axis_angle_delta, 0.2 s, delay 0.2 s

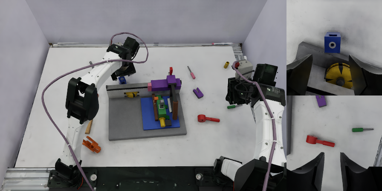R 275 -350 208, 63 13 -76, 19 -98 -1, 28. L 469 115 97, 45 23 -86, 41 -91 -3, 66. Camera -168 9 954, 52 0 -86, -1 -100 0

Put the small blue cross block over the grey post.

right rotation: -0.28 0.58 -0.77 0.1; gripper: 2.8
left position: 0.6 -0.2 -0.5; rotation: -0.54 -0.36 -0.76 2.1; gripper: 6.6
